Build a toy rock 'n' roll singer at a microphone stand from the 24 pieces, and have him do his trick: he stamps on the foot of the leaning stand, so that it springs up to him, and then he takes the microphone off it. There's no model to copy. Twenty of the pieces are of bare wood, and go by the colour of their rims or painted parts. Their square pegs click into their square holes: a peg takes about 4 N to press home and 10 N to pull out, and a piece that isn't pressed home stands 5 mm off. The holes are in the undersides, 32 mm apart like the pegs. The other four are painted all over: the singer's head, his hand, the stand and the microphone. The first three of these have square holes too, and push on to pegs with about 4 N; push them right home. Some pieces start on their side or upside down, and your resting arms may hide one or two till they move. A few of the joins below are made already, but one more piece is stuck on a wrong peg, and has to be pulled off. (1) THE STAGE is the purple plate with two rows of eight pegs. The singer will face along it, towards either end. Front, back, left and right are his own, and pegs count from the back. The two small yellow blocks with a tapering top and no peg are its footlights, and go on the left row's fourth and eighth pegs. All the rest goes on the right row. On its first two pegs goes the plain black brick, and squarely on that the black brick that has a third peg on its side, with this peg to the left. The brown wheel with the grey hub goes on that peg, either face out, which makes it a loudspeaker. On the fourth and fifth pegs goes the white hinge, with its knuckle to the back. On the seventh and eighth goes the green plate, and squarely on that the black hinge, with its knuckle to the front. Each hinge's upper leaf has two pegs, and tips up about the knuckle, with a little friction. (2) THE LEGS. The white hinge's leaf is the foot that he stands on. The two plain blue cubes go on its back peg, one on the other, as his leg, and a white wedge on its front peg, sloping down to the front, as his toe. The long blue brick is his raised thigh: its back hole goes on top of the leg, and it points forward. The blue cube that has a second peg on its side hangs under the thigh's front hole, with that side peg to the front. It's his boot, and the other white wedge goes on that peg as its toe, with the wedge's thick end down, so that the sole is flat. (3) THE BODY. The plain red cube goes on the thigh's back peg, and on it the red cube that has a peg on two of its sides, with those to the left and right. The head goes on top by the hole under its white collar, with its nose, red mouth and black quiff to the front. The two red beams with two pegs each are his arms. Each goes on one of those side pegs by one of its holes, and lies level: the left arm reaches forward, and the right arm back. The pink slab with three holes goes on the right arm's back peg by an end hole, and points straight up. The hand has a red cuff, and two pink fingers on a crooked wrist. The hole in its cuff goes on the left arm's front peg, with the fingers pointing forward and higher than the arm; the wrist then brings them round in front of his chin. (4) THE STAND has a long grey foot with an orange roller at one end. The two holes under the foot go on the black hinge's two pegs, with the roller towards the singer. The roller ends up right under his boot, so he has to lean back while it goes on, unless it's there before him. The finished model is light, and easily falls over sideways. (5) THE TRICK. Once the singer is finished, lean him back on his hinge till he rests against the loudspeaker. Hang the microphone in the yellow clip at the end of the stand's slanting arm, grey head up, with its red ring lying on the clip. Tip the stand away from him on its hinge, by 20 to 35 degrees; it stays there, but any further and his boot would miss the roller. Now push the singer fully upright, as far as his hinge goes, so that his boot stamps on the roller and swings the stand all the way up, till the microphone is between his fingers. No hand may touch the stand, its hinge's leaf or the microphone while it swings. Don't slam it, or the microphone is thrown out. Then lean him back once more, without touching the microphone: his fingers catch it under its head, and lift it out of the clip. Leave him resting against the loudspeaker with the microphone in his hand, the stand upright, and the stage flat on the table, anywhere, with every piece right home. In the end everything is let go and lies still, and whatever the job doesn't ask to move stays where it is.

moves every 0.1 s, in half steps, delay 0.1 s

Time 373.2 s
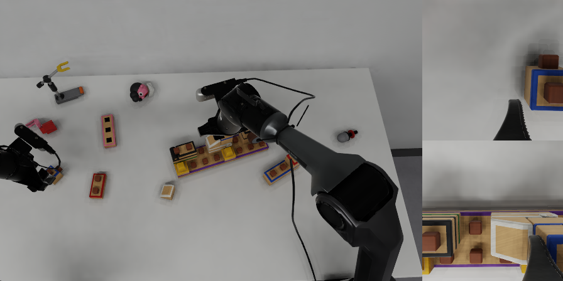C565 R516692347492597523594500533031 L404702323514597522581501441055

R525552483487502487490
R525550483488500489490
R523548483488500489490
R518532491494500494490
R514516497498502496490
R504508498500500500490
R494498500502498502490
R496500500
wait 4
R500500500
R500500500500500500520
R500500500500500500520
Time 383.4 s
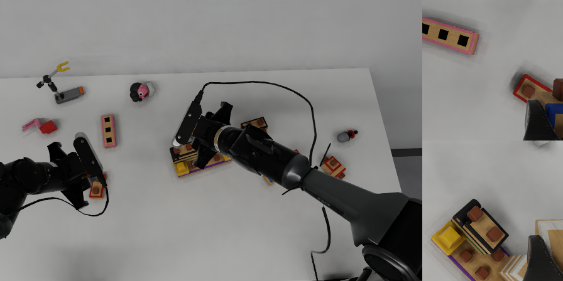C565 R501671339456571556543462582031 L442683316520589540543529414031

R533424520531498520490 L558464501520526503490
R537418514535496520490 L564458501522530503490
R532430510529496517490 L554464503518526503490
R528428499531494520490 L558460503520526501490
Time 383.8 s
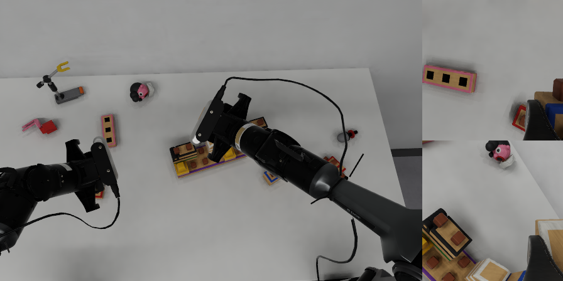C565 R507661341450557565546454576031 L452678315525586544529537412031

R531424489533490520490 L566454503522528501490
R525434489529490517490 L558454505520524501490
R523434481529488515490 L560452505520524499490
R526436469529484515490 L566448505522528499490
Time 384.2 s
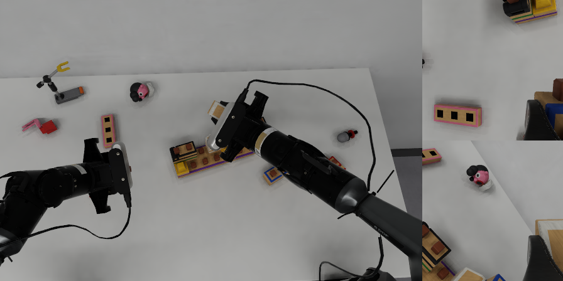C565 R511653338442543570547447571031 L462674314532583546516543411031

R524444469525484515490 L560452505520526499490
R520448457523482517490 L564448501522526497490
R517452445525478517490 L572446499522526495490
R515456447523480515490 L568446499520524495490
